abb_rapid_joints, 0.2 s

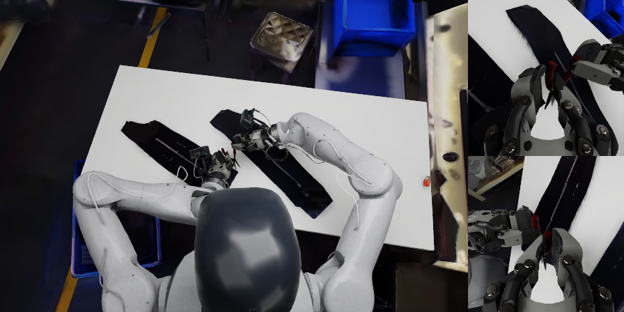R joints -158 65 133 -72 35 -53 12, 474 3 145, -7 92 -39, 86 -14 -49, 9. L joints -6 -58 24 -125 -85 36 71, 442 36 130, 86 -21 -47, 9 -84 53, 9. Camera 74 6 1144, 34 0 -94, -2 -100 -1
T_ROB_R: MoveAbsJ [-157.8,64.5,132.8,-72.2,34.7,-52.8,11.8], vmax, fine, tool0;
T_ROB_R: g_MoveTo 8.6;
T_ROB_L: MoveAbsJ [-5.6,-58.0,23.8,-125.1,-84.7,36.4,71.0], vmax, fine, tool0;
T_ROB_L: g_MoveTo 9.1;

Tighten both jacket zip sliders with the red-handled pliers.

T_ROB_R: MoveAbsJ [-156.5,60.2,130.9,-72.7,35.8,-54.1,13.3], vmax, fine, tool0;
T_ROB_R: g_MoveTo 0.0;
T_ROB_L: MoveAbsJ [-5.8,-63.6,21.5,-120.4,-85.7,36.8,68.1], vmax, fine, tool0;
T_ROB_L: g_MoveTo 0.0;
